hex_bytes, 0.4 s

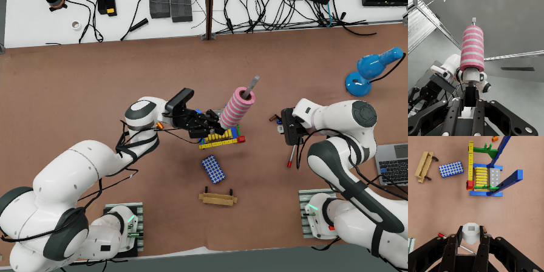R 316 870 155, -23 97 8, -19 -12 97, 37. L 56 694 120, 84 -44 -33, -53 -47 -71, 23. Camera 1203, 0 99 14, 100 0 0

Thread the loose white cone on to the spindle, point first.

AFC9513AF77EAB9A6DFFE800800800800800800FFF
